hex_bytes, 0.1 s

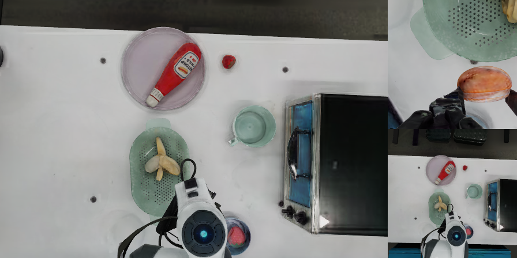R 27 899 -190, -1 100 -10, 49 9 87, 47. Camera 1058, 3 100 4, 100 -3 0

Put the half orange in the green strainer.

85280B8007FD7F57F0E90
